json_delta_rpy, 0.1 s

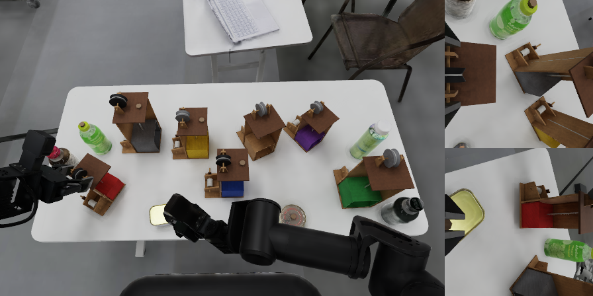R 327 146 85, 40 70 -59, 86 -51 -1, 13. L 402 373 184, 49 -27 -83, -49 -87 0, 62. Camera 147 -11 875, 43 2 -90, 0 -100 -2

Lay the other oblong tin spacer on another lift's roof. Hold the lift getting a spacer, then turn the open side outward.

{"right": {"position": {"x": 4.5, "y": 2.9, "z": 13.5}, "rotation": {"roll": 0.1, "pitch": 0.0, "yaw": 1.4}, "grip": 0.00}, "left": {"position": {"x": 0.3, "y": -10.9, "z": -0.1}, "rotation": {"roll": 0.0, "pitch": 0.0, "yaw": -3.4}, "grip": 0.19}}
